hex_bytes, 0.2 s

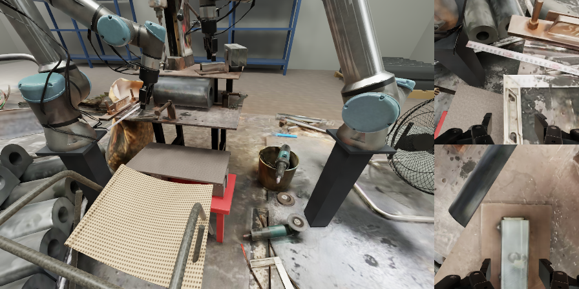R -30 135 1001, 6 100 2, -36 0 93, 63. L -332 293 760, -34 94 -2, -5 0 100, 57. Camera 368, 0 56 83, 100 0 0

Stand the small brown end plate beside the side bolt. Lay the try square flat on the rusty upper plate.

8528088DB8008008004A37FD81191981080C7DB57E
